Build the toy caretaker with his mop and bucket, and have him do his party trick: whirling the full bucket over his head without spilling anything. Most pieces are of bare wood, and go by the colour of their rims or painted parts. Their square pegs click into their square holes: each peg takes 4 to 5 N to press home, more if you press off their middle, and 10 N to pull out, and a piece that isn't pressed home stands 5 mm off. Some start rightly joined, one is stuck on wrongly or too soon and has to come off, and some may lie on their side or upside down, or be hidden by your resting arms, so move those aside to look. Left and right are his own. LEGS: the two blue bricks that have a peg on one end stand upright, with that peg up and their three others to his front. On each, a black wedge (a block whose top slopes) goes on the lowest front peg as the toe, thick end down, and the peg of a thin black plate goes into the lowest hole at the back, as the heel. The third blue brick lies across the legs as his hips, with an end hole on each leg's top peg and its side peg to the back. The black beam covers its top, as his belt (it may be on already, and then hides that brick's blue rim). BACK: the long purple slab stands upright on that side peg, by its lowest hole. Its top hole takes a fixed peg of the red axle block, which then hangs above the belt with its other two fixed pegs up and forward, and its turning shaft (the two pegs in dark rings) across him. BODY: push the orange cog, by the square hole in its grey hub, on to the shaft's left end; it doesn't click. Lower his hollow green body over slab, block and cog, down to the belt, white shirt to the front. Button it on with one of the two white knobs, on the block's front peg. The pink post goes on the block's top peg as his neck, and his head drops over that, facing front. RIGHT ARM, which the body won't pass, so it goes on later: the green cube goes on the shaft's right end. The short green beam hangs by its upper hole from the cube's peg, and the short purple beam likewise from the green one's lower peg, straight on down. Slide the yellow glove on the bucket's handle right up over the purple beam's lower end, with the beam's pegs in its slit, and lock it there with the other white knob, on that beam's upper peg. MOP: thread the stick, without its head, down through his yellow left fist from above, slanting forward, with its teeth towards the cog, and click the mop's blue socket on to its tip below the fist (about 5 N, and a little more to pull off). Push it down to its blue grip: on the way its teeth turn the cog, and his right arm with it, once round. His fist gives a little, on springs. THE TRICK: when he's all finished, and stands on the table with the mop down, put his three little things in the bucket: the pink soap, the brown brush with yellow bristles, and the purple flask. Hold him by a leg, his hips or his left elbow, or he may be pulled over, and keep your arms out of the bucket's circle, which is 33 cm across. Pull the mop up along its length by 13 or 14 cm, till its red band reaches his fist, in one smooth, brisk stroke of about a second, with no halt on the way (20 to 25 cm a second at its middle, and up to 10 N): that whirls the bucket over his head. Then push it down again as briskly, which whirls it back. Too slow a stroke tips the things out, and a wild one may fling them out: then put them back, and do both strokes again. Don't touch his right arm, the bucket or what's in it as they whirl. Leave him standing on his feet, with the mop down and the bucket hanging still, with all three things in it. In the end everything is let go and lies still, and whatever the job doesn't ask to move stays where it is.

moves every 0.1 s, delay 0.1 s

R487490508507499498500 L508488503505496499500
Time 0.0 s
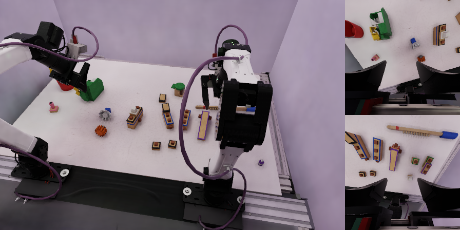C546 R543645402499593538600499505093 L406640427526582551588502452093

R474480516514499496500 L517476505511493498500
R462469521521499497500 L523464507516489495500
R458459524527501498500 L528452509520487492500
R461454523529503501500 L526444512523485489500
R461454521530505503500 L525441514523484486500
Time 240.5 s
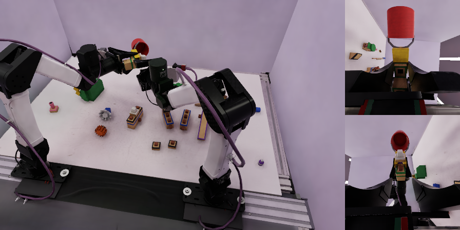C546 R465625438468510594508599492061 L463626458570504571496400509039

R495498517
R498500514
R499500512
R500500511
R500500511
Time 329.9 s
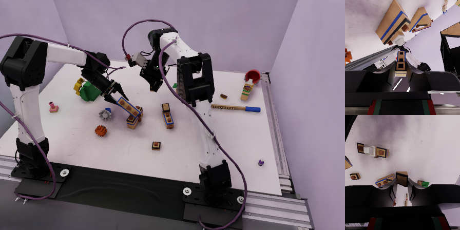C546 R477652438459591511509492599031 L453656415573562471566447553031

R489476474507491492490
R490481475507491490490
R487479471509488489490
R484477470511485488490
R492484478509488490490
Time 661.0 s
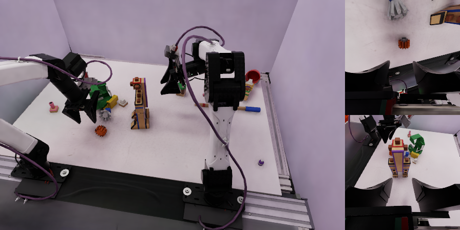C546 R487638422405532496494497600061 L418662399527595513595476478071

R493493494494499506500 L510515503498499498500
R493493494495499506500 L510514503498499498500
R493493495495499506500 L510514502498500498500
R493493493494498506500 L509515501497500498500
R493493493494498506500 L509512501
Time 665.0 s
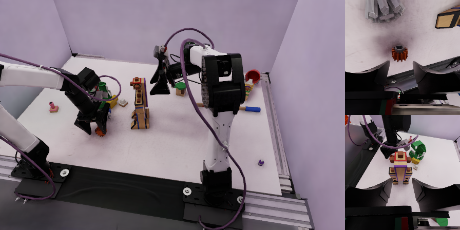C546 R476637421405530495494495600061 L425677397528596508594474479071

R485499492496499502500 L500513506502498502500
R487497492497499502500 L500511506503499502500
R489496493 L500510506503499502500
R489496493 L500510506503499502500
R491497494 L499509505502499502500
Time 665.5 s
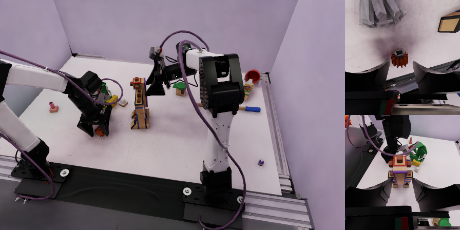C546 R471638420404528495493496600061 L426681398527596508595475480071

R494498494 L498506504
R496497494 L498504504
R498498493 L498504504
R498498492 L498504504
R499498492 L498504504
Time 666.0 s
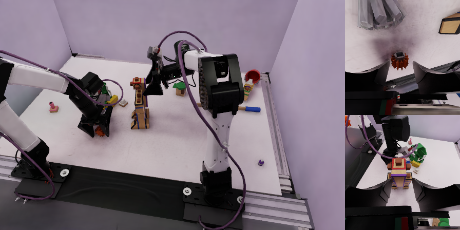C546 R470638421404528495494496600061 L426681398527596508595475480071

R499498492 L498504504
R498498492 L498504504
R498497492 L498504504
R498498492 L498504504
R499498492 L498504504
R499498492 L498504504
R499498492 L498504504
R499498492 L498504504
R498498492 L498504504
R499498492 L498504504
R499498492 L498504504
R499499493 L498504504
R499500494 L498504504
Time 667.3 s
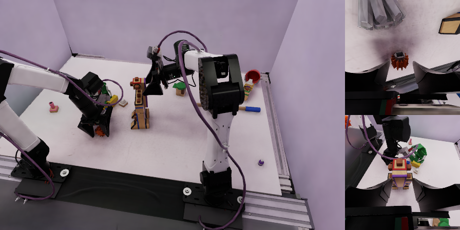C546 R470637420404528495493496600061 L426681398527596508595475480071

R499500494 L498504504
R499500494 L498504504
R499500494 L498504504
R499500494 L498504504
R500500494 L498504504
R500500495 L498504504
R500500496 L498504504
R500500497 L498504504
R500500498 L498504504
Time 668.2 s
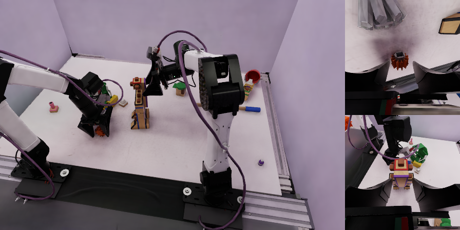C546 R470637419404528494493497600061 L426681398527596508595475480071

R500500498 L498504504
R500499498 L498504504
R500499498 L498504504
R500499498 L498504504
R499499498 L498504504
R500499498 L498504504
L498504504
L498504504
L498504504
R499500499500500500460 L498504504502500502462
R499500499500500500460 L498504504502500501462
R499499499500500500469 L497503504502500502471
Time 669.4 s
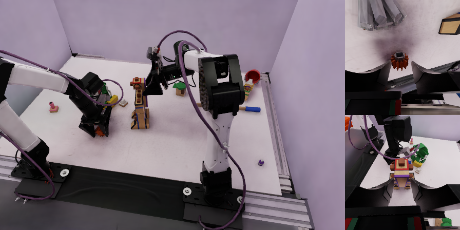C546 R470637418404528494493498600031 L426682398527596508595475480044

R499499500500500500489 L497502503502499502490
R499499500500500500489 L497502503502500502490
R499499500500500500489 L497502503502499502490
L497490503
L497478504
L498464505502499501490
L500450508504498500490
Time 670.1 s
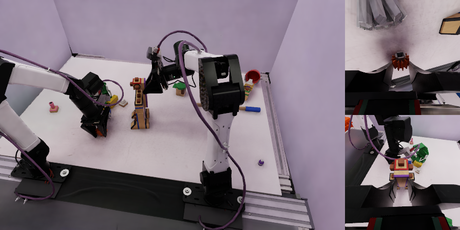C546 R470637418404528494493498600031 L426680397526596507595475481044

L502441511505497498490
L499454507504497499490
L497456505503496499490
L497457503502495498490
L500448506503494497490
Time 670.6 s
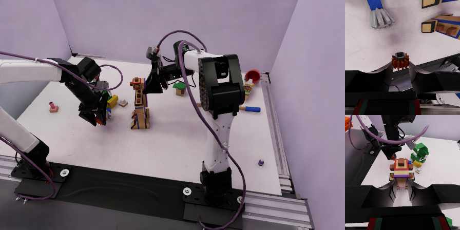C546 R470637418404528494493498600031 L428665400529595511594473481044

L501454508504495496490
L502453504504494496490
L502454497503494496490
L505447495503493496490
L504453497504495496490
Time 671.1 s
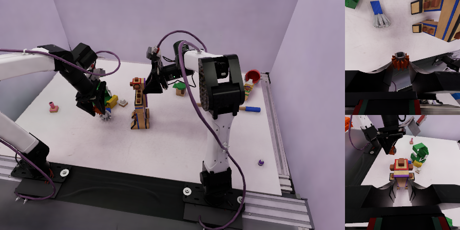C546 R470637418404528494493499600031 L430650402533593516594469486044

L506454492504495496490
L506457486504495497490
L508452482504494497490
L506457488505495497490
L504457487505493497490
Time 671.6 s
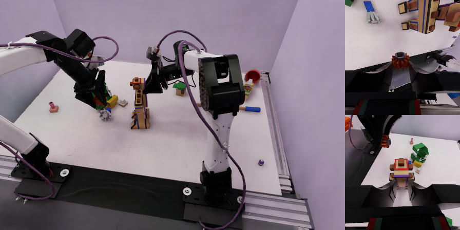C546 R470637418404528494493499600031 L436637398538591519593465486044

L502460484504493498490
L505456478504493497490
L502461484505494497490
L499461483505492496490
L497461482504492496490
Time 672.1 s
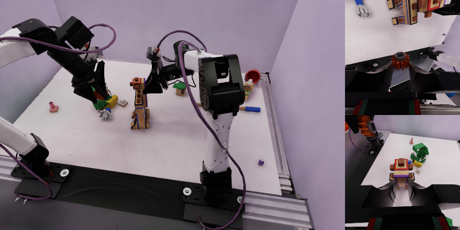C546 R470637418404528494493499600031 L440625391541588522591461488044

L500457476504492495490
L499462482504493495490
L500463483504491492490
L501464483502490491490
L506460479502490488490
